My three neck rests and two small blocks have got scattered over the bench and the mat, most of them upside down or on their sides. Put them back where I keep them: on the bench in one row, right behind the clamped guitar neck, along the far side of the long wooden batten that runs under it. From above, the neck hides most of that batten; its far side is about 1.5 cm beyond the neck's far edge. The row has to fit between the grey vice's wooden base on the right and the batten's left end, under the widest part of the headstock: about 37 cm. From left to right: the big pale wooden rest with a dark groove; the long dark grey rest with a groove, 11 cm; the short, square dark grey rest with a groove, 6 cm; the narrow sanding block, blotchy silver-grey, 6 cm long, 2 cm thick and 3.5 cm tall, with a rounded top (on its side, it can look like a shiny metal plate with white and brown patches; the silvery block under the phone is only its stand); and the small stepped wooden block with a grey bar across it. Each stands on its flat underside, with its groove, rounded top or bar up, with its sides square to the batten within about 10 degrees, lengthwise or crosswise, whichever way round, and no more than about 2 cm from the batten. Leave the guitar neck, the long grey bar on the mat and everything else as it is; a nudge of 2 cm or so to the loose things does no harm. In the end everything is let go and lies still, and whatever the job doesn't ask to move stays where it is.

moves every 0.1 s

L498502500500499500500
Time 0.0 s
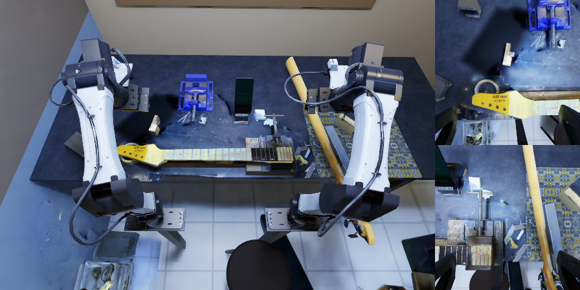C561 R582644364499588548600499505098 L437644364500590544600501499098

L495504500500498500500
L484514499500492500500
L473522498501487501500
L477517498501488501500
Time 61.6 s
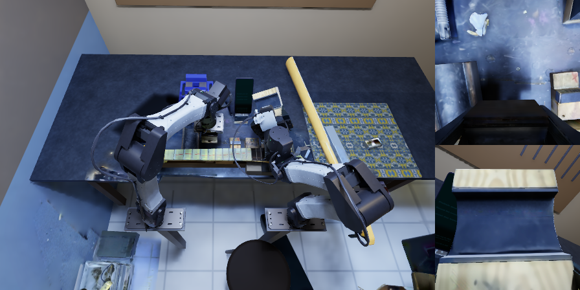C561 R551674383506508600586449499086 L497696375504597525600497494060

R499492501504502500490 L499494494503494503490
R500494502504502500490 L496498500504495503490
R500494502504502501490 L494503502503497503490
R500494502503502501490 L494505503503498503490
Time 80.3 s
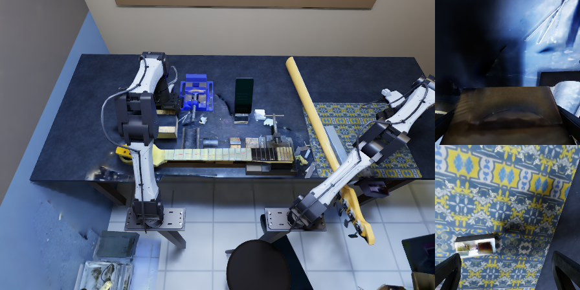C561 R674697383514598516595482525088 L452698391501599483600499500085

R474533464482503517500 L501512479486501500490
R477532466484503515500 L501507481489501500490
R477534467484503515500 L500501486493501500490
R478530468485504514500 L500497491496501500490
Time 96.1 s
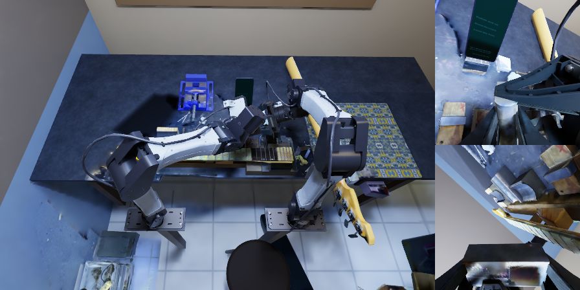C561 R531677371412547500535566434062 L532674372533559574587451499018

L500502499
R499499498
R499498498
R499499498
R499498498
R499499498
R499499498
R499499499
R499499499
R499498499
R499498499
R499499499
R499499499
R500498499
R500498499
R499498499
hold
R499499499
R500499499
R500499499500500501527
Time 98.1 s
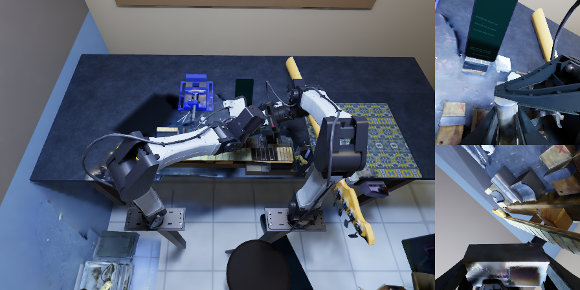C561 R531677371412547500535566434064 L532674372534559574587451499018

R500498499500500501527
R504498500500500501520 L498501499498500501490
R510500503503500498500 L497497502498498499490
R523495505504500496500 L493499503493498502490
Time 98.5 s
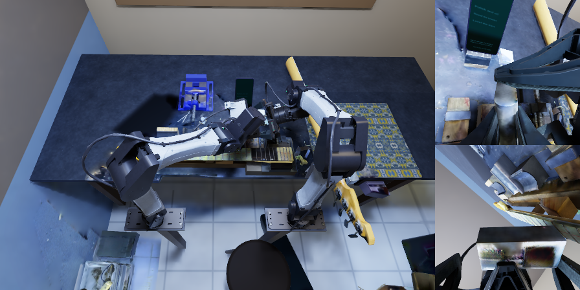C561 R530675368410542497533565431087 L532677370534563570590456497018

R534490507505500496500 L489501503489499504490
R541489509507500493500 L484504503484501507490
R540492504508497490500 L481509500481502510490
R537498497509494483500 L480513497479504512490
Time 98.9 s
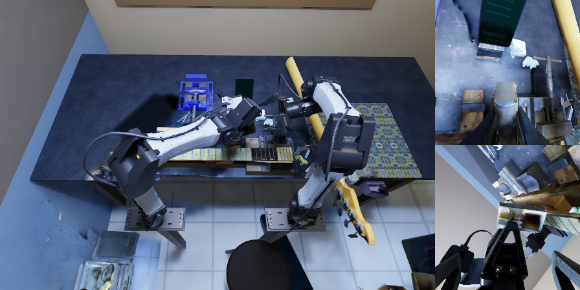C561 R540669371410543501531568434087 L527679372529575559593463501018

R538503494512491477500 L479515495478504513490
R541506493514490473510 L478516493477505513490
R544506493515490470510 L477516493476505513490
R546504493516490469506 L477515492476505514490
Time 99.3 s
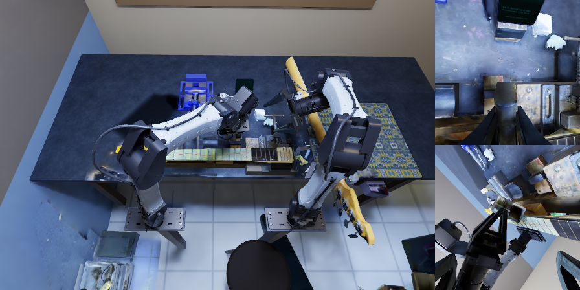C561 R548668370418557501547568444096 L521685371521590539597476503017

R547501493518490468500 L476514491476505514490
R549500493518490467500 L476514490477505514490
R550500494518490467500 L474514489476505514490
R551500496518490466500 L475512490478504514490
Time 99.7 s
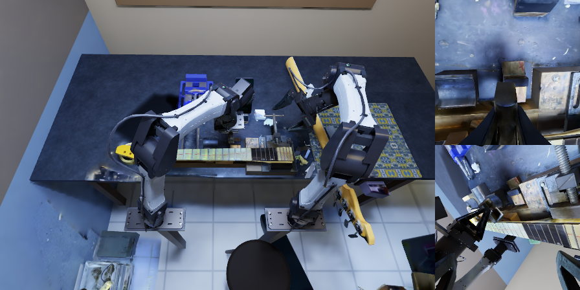C561 R558666367432573505565564459096 L515691371511598516599489500017

R552500497518490466500 L477510490480504513490
R553498498518491466500 L482509491485502510490
R554497499518491466500 L487509492490501507490
R555495501519491466500 L492516495494499505490
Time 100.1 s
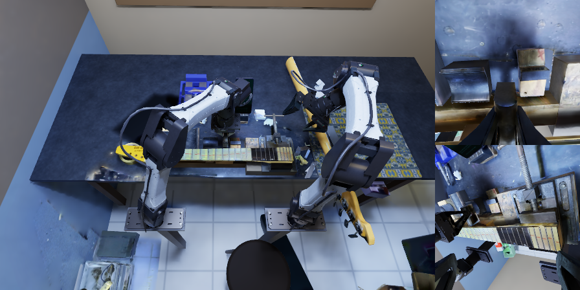C561 R568664364449585512581552473096 L512695369503600501600497496017

R556495503520491465500 L496523499496498504490
R557494504520492465500 L496524500497497503490
R558494504520492465500 L497521501498497503490
R547498505514495472500 L497511502500497502490
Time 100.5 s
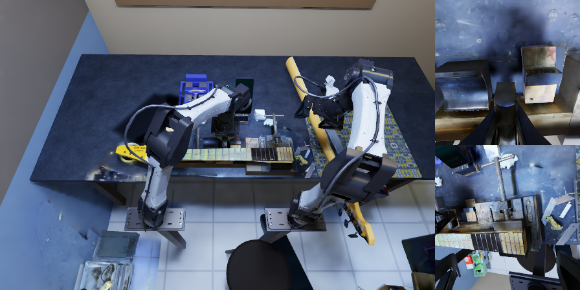C561 R578662362467591524592536488096 L511702368501600498600499495017

R545499506512496473500 L498504504501497501490
R543498508511496475500 L497502502501496501490
R544497507512497475500 L496501501500496502490
R539496507510499478500 L496501501500496502490
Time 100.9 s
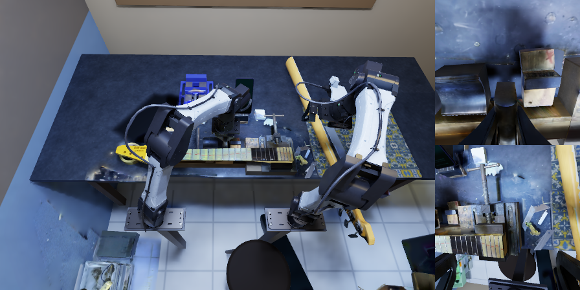C561 R584662362477593530597525496096 L512703369502600499600498495017

R536496507510499480500 L496500501500496502490
R534495508509499481500 L496500501500496502490
R535496507508500481500 L496500501500497502490
R534495507508501481500 L496500501500498502490
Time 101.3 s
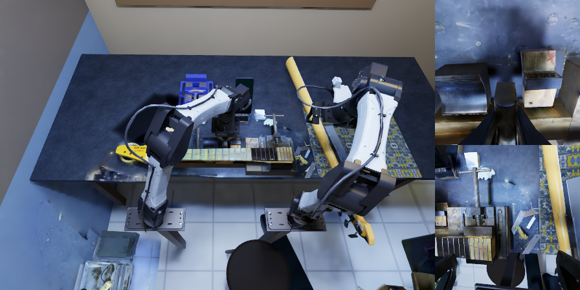C561 R588661361483592534598517501096 L511703369501600499600499497017

R533494507508501482500 L497500501
R531495507507502483500
R530494507507502484500
R529495507507502484500
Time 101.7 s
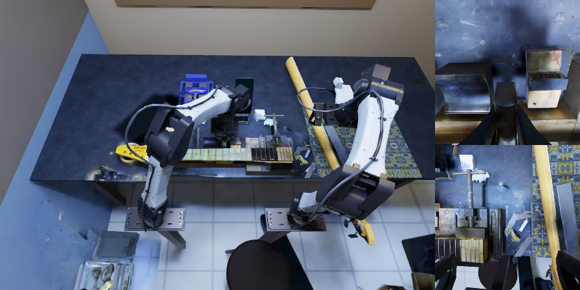C561 R590661361487592538599512504096 L510703369499600498600501498017

R528495507506503486500 L501498501
R526495507505503487500 L502498501
R525495507504504488500 L501499501
R524495507504504488500
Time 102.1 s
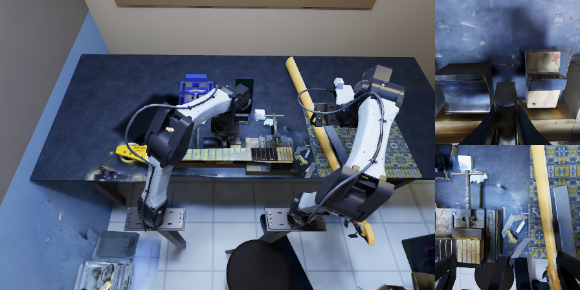C561 R591661361489591539599510505096 L510703369500600498600500498017

R524495507504504488500
R524495507504504489500
R521496506504504490500
R516496505503503492500
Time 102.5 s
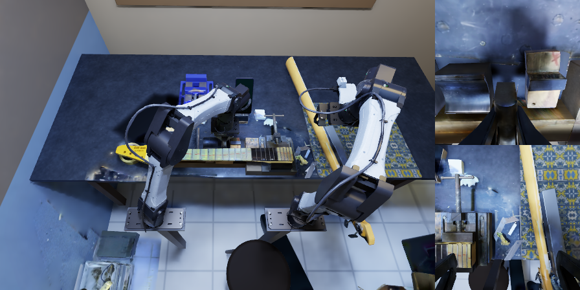C561 R595660363495591541600504503097 L510703369500600498600500498017

R510497503502502494500
R505499501500501497500
hold
hold
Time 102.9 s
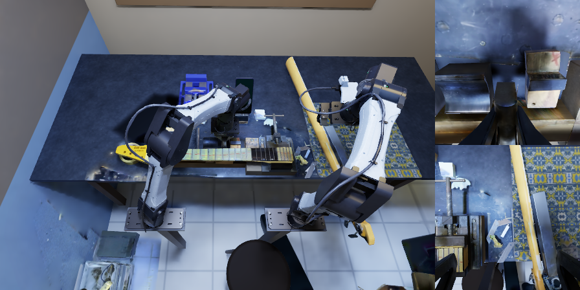C561 R597660363500590543600499501097 L510703369500600498600500498017

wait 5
L501502502
L502505504501499500490
L502512503
L501518502
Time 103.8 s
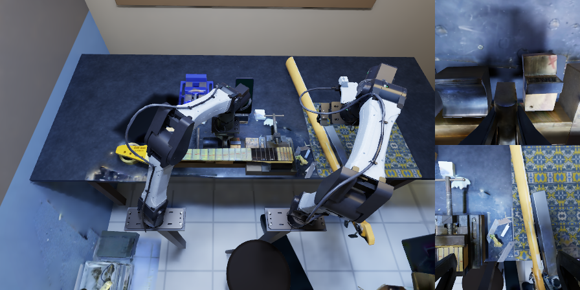C561 R597660363500591542600499501097 L511703370501600500600499498017

L499525500
L499528498
L499527499
L500525500
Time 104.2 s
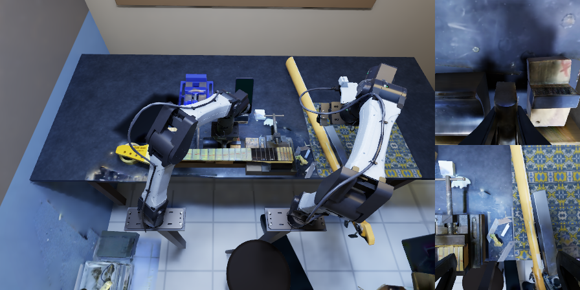C561 R597660363500591542600500501097 L511711369500600499600500498017

L501520500
L501517500
L501513500
L500510499
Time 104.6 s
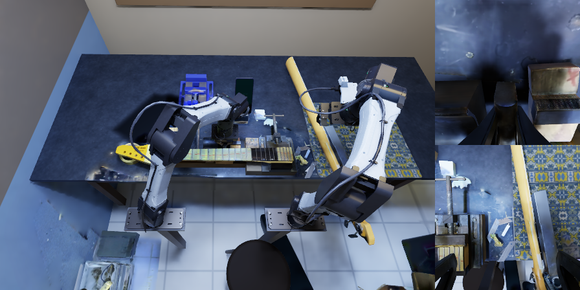C561 R597660363499591542600500501097 L511714370501600500600499498017

L499508499
L499507497
L498507497
L498507496
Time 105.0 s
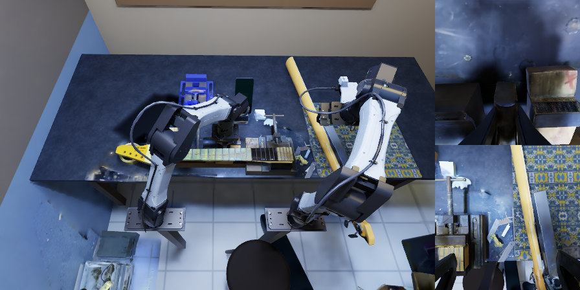C561 R597660363499591542600500502097 L512714370501600501600499498017

L497507496
L498506497
L497505497498499502514
L497505497498500501509
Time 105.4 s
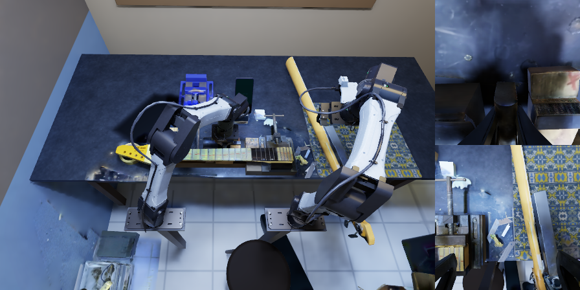C561 R597660363499591542600500502097 L511715370501600500600499499023

L498501497499500501507
L499493499
L502476502
L502463503
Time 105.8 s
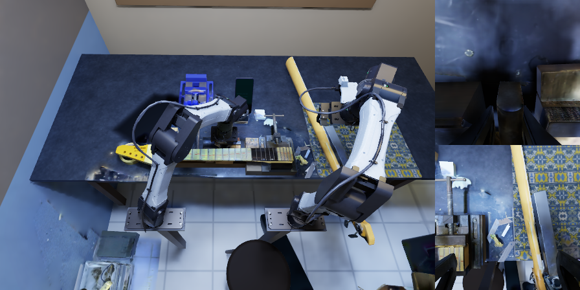C561 R597660363499591542600500502097 L510717368498600498600502499026

L503451503
L504445504502500498500
L502448502502500498500
L500451500502500498500
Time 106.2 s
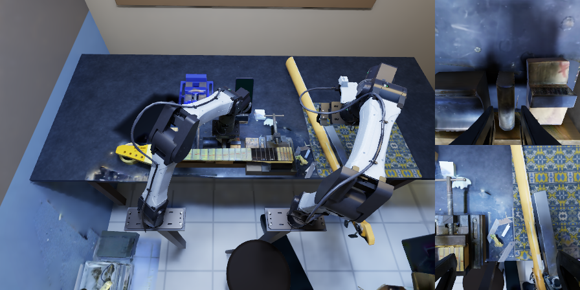C561 R597660363499591542600500502097 L511708370498600497600502499026

L499456498502500498500
L499459499503500498500
L500461500503500497500
L501463501504500497500
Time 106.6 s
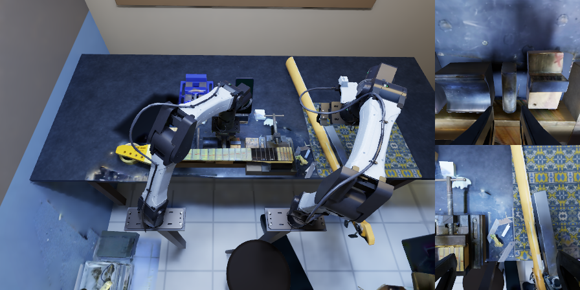C561 R597660363499591542600500502097 L510702369496600496600504499026

L501465501504500496500
L502467501504501496500
L502467502504500496509
L503467502504501496509
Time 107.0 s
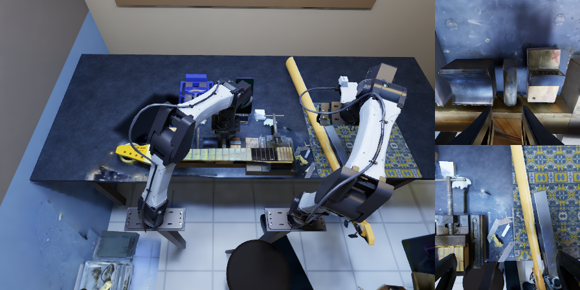C561 R597660363499591542600500502097 L510699369496600496600504499031

L502468502504501496506
L502472501504501496500
L501475501504501496500
L502476501504501496500
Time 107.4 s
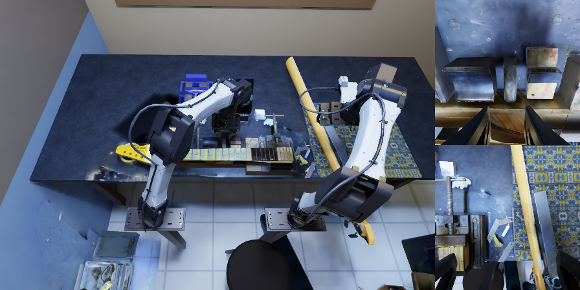C561 R597660363499591542600500502097 L510698369496600495600504499034

L502476502504501496500
L503476502504501496500
L503476503505501495500
L503478502504501496500
L502485501503500497500
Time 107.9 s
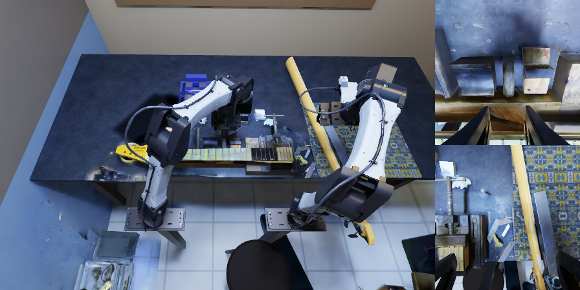C561 R597660363499591542600500502097 L511692370499600499600501499034

L501494500
L500503499
L500505499
L500504499
L500504499
L500504499
L500504499
L500504499
L500504499
L500504499
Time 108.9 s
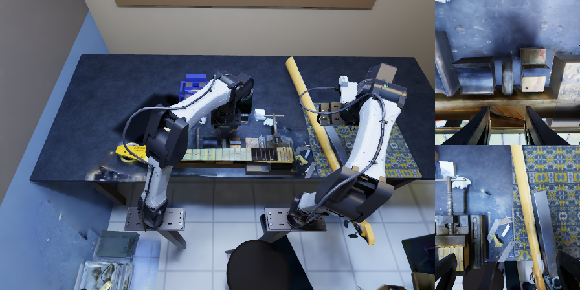C561 R597660363499591542600500502097 L511691370500600500600500499034

L500504500
L500503500
L501502500
L501502500
L501502501
L500502501
L500502501
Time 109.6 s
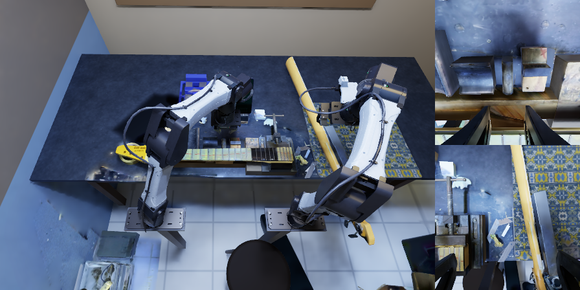C561 R597660363499591542600500502097 L511691370500600499600500499034

hold
hold
hold
hold
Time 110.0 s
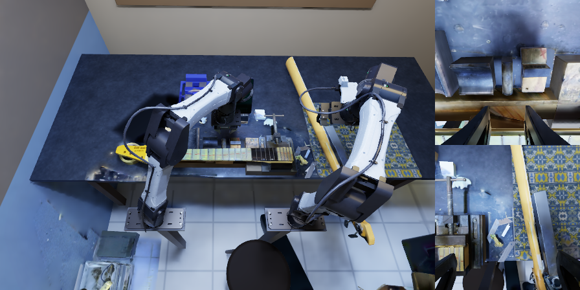C561 R597660363499591542600500502097 L511691370500600499600500499034

hold
hold
hold
hold
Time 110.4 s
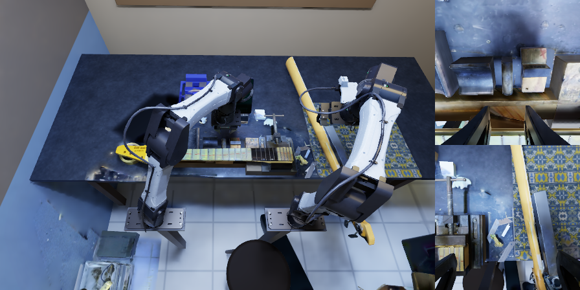C561 R597660363499591542600500502097 L511691370500600499600500499034

hold
hold
hold
hold
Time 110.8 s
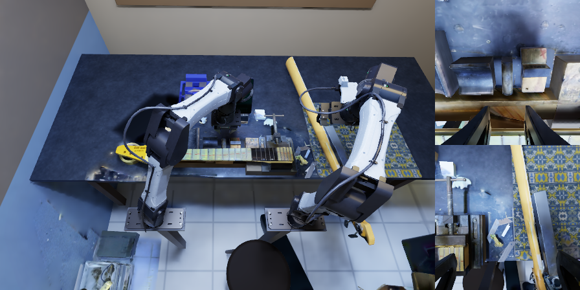C561 R597660363499591542600500502097 L511692370500600499600500499034

done
